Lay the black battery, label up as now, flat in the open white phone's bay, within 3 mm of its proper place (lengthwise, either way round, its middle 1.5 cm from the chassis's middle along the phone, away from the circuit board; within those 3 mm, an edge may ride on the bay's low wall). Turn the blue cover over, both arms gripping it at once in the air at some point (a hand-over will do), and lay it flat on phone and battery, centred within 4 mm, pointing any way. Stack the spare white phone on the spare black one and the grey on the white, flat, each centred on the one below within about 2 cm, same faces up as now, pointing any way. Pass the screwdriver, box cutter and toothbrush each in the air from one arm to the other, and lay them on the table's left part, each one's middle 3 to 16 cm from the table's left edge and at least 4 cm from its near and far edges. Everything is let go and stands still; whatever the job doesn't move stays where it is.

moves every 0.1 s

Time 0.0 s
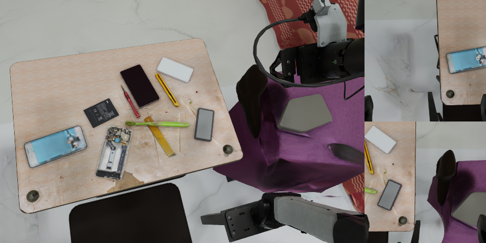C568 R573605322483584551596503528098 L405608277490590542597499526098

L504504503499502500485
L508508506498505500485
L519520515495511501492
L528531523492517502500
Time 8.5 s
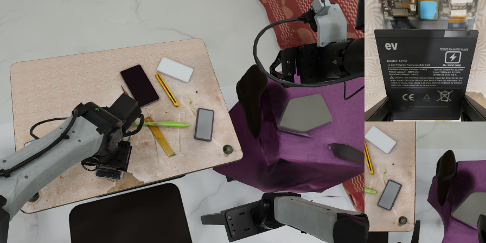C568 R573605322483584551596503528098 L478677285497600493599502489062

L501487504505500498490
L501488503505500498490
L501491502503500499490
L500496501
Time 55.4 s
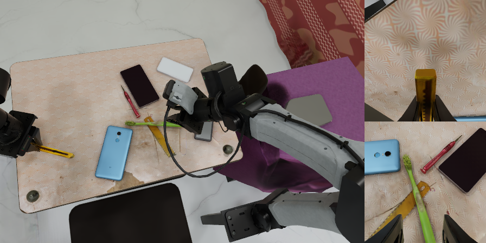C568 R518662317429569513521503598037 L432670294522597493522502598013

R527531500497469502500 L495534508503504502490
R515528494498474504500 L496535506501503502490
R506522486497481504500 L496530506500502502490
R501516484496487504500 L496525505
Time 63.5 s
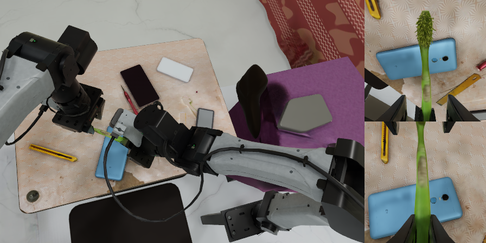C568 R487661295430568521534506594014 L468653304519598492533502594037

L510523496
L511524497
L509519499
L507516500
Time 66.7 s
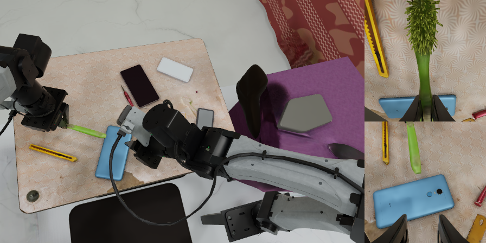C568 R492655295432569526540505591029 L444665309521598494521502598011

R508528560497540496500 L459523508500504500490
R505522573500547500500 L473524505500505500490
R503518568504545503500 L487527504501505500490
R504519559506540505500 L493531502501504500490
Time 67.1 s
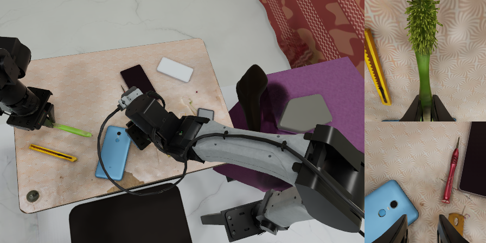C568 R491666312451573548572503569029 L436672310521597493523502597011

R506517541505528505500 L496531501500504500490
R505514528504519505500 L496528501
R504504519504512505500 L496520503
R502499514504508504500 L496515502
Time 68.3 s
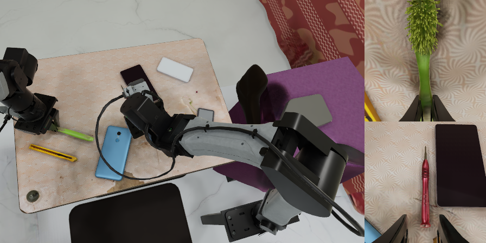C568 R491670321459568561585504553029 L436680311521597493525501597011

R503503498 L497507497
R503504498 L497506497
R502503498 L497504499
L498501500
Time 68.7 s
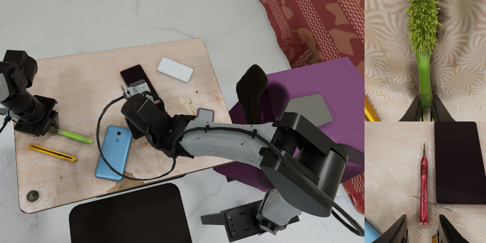C568 R492671320460568561585503553029 L435682310521597492526502597011

hold
hold
hold
R499504501 L500499500501499501524
R498507502 L500499500501499501524
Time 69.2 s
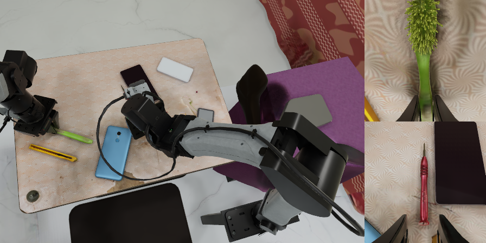C568 R492672320460569561585503553029 L435682310521597492526502597024

R496516505 L500499500500499501519
R495523507 L500498501
R495522508 L501497501
R494517506 L501495501
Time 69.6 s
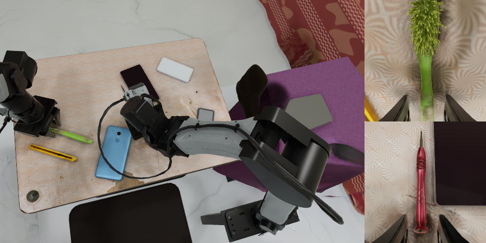C568 R492679322462570560586502552029 L435682310521597492526502597033

R494508504 L500482501
R494504502501498502500 L499469501
R495503501 L499456501
R497504500 L500447502
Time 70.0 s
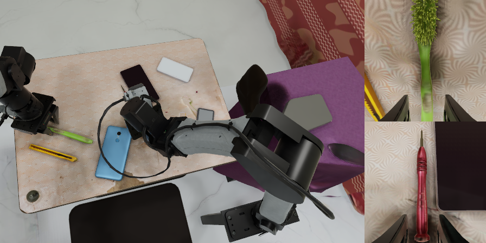C568 R491681323461569561586503551029 L435678311520597491526503597033

R498504500 L501455500
R498503500 L501466497
R498503500 L501479495
R498502499 L501485496
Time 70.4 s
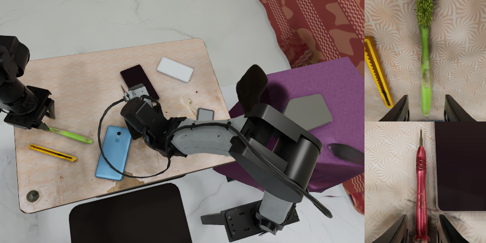C568 R491681323461569561586503551029 L435671311520597491526504597033

R498502499 L501486499
R498502499 L501486501
R498502499 L501486502
R498502499 L500487502
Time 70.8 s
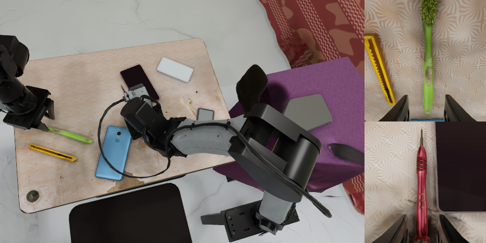C568 R491682323460569561585503552029 L435669310520597491525504597033

R498501499 L500489502
L500494501
hold
L500502500
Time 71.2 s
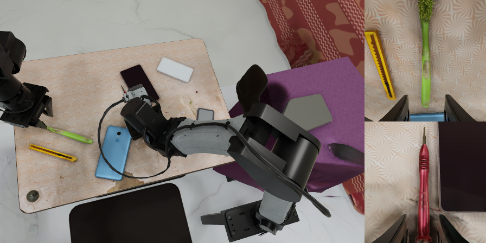C568 R491682323460569560585503553029 L435667311520598493525502597033

L501502500
L501502500
L500502500
L500502500
L500502500
L501502500
L500502500
L500502500
L500502500
L501502500
L501502500
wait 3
L500502500
R500500500500501501471 L500502499
R500500500500501501471 L500502499
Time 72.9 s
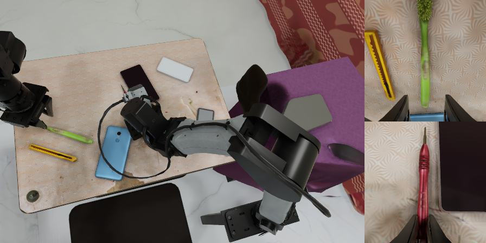C568 R491682323460569560585503553010 L435667311520598493525502597033

R500500500500501500490 L500502499
R500499500500500500492 L500502499
R500499500500500500492 L500502499
R500500500500500500492 L500502499
R500493500 L501501498
R500486500 L503500498
R500470500 L515494496500501499500
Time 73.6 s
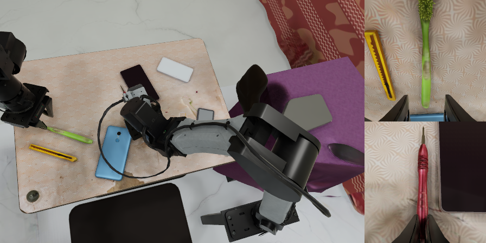C568 R491682323460570560585503553009 L435667311520598493525502597033

R500454500 L526488494500502499500
R499446497501498501492 L547478490501504500500
R498447494501496502492 L561467487501504500500
R498456477499487500492 L566458485502503499500
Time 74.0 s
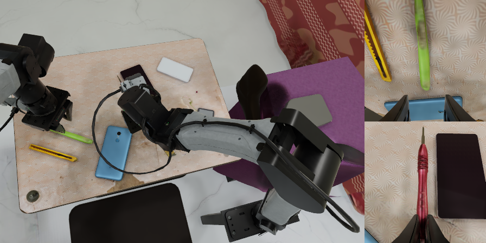C568 R490668323458568560584504554009 L450665308519598489532504595033

R498462462498477497492 L564453486503502499505
R493468443499464496492 L549458490503499499500
R489473428500454497492 L536465491502498499500
R490494426500453497492 L519475493501497499500
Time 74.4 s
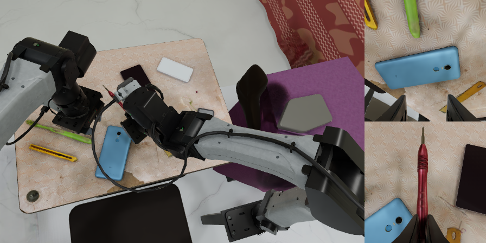C568 R488657310443568546565504576009 L467657305519598491536502593037

R492510432500456497492 L507480496501497499500
R495514450501467498492 L501484498501497499500
R494508465502476501492 L501484499
R493495480502484504492 L501485500502499499500
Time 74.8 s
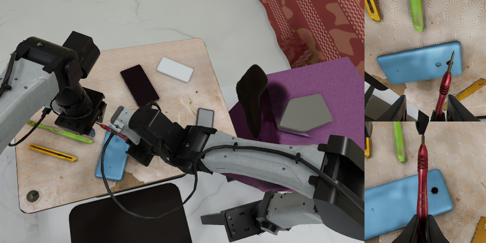C568 R488663297436572526540503591009 L468656304518598489534504594037

R493490488502490505492 L501485501503499499500
R495489491502493505492 L501487501503499499500
R497490493502495504492 L501490500
R498491493501495504492 L500494500
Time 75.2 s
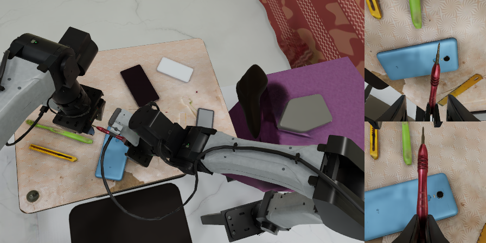C568 R487663296434571524537502593009 L468652304519598492533501594037

R498491493501496503492 L500498500
R498492494501496503492
R498495496501498502492
R499499497
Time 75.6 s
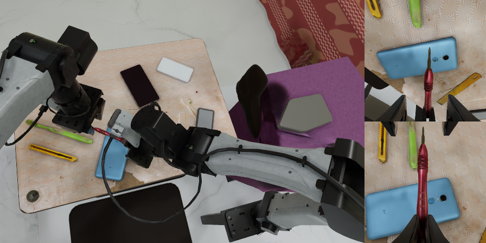C568 R487661295431569523534503594009 L468652304519598492533501594037

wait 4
L501503500
L502505500
L504512498
L506518498
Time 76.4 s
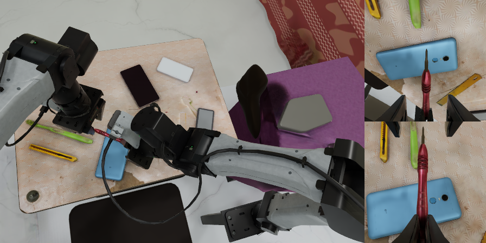C568 R487661295431569522533503594009 L468653304519598492533502595037

L508523497
L511522499501501500500
L509518501
L507513502
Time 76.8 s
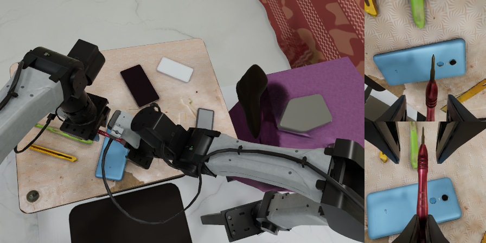C568 R487661295431569522533503594009 L470659302519598491533502594037

L504509503
L503506502
L502505501
L502504500
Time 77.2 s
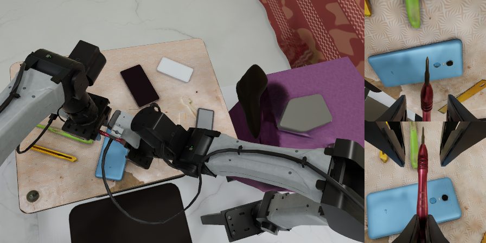C568 R487661295431569522533503594009 L471660303519598492533501594037

L502504499
L502504499
L501504499500501501462
L500504499500500501462
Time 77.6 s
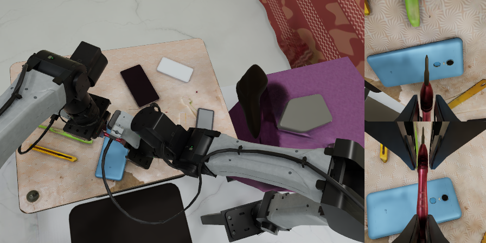C568 R487661295431569522533503594009 L472660303519598492533501594012

L499503500500500501484
L499502500500500501492
L499501500500500501492
L499501500500500500492
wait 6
R499499501
hold
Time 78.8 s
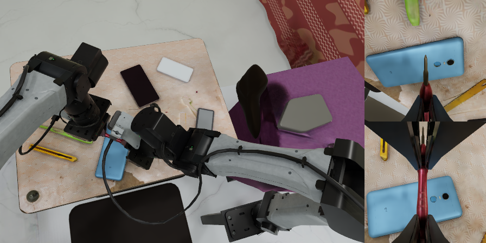C568 R487661294431569522533503594009 L472661303520598492534501594008

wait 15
R499499501500500500530
R499499501500500500530
R500499500500500500523
R503503499 L502499500
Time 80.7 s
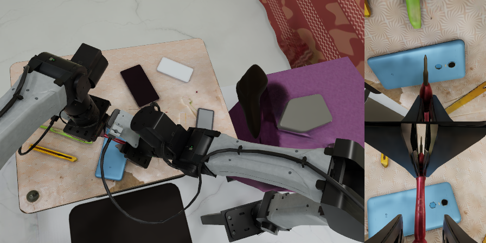C568 R485660295429567523533502594037 L471661303519598492534501594009

R507503497499500497500 L502498500
R510500496499500497500 L502498501
R517493493498500497500 L497492497
R524486490 L492486494
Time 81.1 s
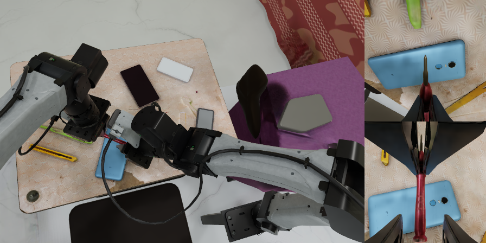C568 R487658295429567523533502594037 L471661302518598492534501594008

R524484490 L477477483500498499492
R524491491499500497500 L463469474500497499492
R522506498498500493540 L445482462500496499492
R522515505497500490540 L436498456499496498492
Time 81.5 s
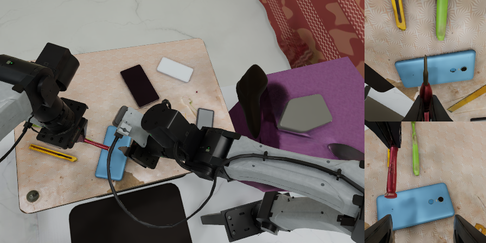C568 R490651294428565524534502594066 L458654294519598493528501596008

R526519523498501487523 L439526455499497498492
R527518536498501484500 L447542465500499498492
R530518553497500481500 L465546481503502498492
R533519561496498478500 L477542494506503498492
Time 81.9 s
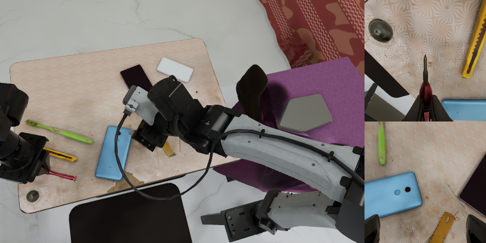C568 R497654310438573529540497592079 L440667278520597487522508597008

R538522565494496477500 L490535507508504498492
R540525562491495477500 L496531511508504498492
R540526558488494478500 L500525513507503499492
R540526556485493479500 L501525511504502499492
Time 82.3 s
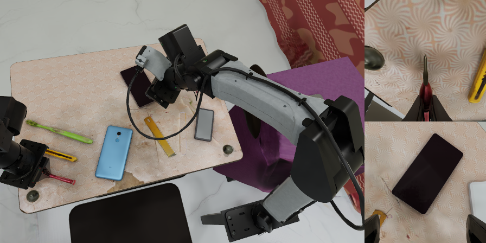C568 R506657339454584529542492590079 L438676279520598492524503597008

R539525553483493481500 L501519508
R540525550481493482500 L501515506
R537528536480493485500 L501511504
R533530524479493488500 L501510502
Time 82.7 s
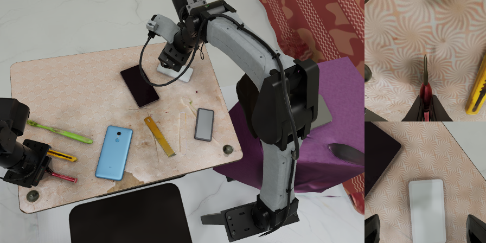C568 R515661365466591523541493591079 L438679280520598494524501597008

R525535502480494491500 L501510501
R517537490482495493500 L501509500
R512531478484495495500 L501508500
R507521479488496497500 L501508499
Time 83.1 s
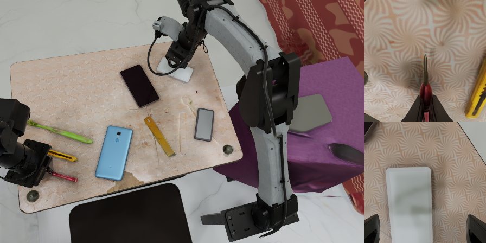C568 R520668369471595513538499592079 L438680281520598494525500597008

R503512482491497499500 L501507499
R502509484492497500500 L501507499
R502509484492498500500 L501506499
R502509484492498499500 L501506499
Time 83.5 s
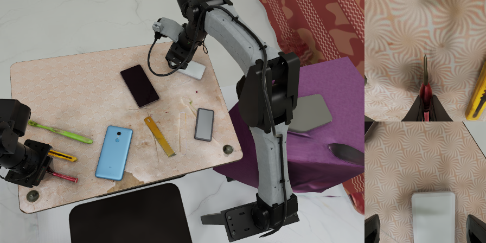C568 R520669368471595512538500593079 L438681280520598494525501597009

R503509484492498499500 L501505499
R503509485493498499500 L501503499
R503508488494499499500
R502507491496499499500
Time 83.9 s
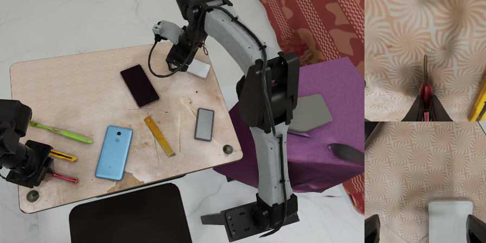C568 R520670366471595508536503593079 L438682280521598493525501597009

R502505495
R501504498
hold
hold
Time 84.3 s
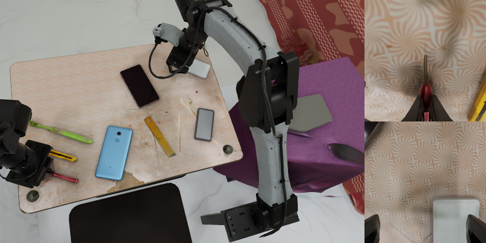C568 R520670365471596506536505593079 L438682280521598493525501597009

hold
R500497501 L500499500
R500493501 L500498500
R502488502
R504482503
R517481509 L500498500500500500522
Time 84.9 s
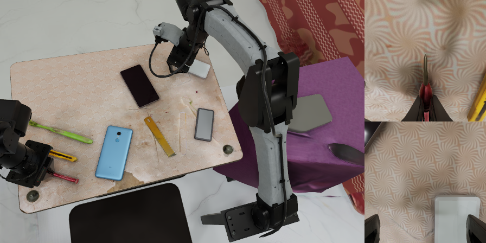C568 R521669364472596505535506593079 L438682280521598493525501597010

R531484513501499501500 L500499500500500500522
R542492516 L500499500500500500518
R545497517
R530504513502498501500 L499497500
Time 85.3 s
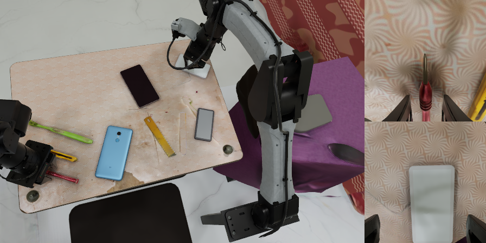C568 R534668369472596505537506593079 L439681280522597493525501597029

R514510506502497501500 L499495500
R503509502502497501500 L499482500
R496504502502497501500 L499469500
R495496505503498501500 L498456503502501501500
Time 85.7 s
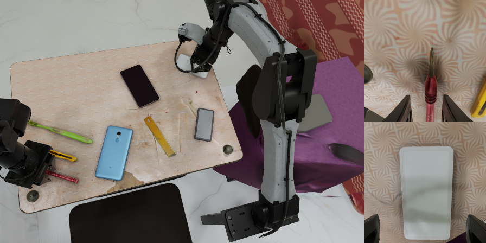C568 R538672369472596503536508593079 L439678280522597491525503597029

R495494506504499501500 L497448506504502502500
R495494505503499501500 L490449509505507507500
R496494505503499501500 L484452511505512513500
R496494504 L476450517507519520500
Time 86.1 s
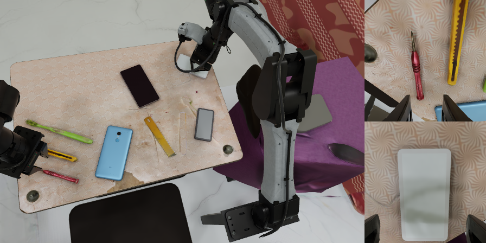C568 R537672369472596503535507593079 L437664285517598496531498595029

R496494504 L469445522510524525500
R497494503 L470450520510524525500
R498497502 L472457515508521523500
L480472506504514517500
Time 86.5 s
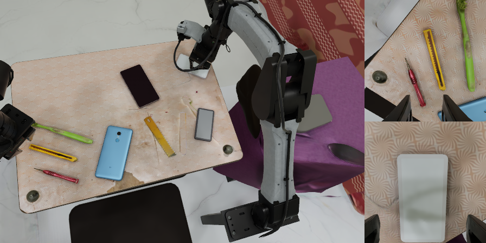C568 R537671370471596505534506594079 L430652291498600504551498586029

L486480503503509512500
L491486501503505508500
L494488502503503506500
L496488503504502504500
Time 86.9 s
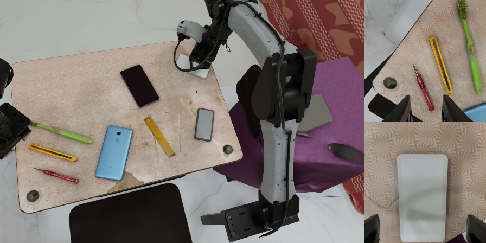C568 R537671370471596505534505594079 L428651291492600503555502583029

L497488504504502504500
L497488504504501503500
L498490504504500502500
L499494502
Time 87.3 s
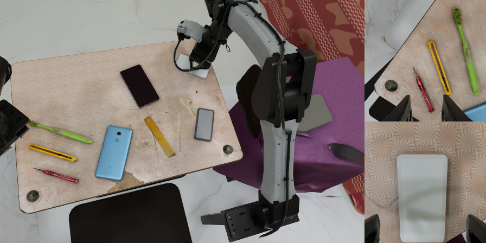C568 R537671370471596505534505594079 L428648292490599506556501583029

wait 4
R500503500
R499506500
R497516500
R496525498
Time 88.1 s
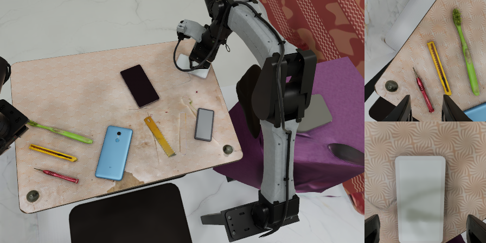C568 R536672371471595506534504594079 L428648292489599507556501583029

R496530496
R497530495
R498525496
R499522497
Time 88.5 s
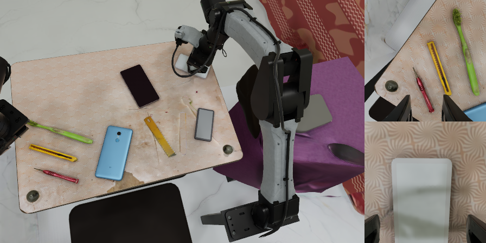C568 R535677371471595506534504594079 L428648292489599507556501583029

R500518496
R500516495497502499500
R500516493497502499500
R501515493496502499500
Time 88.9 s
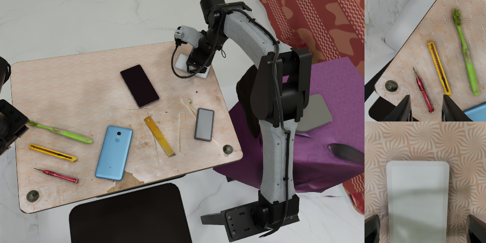C568 R535678371470595507534503594079 L428648292489599507556500583029

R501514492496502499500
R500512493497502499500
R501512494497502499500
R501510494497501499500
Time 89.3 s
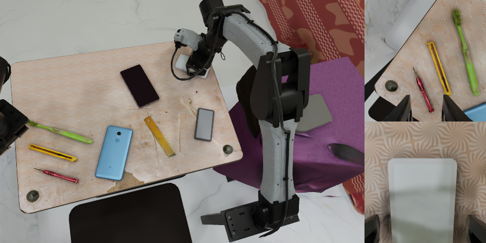C568 R535680370471595506534505594079 L428648292489599507556500583029

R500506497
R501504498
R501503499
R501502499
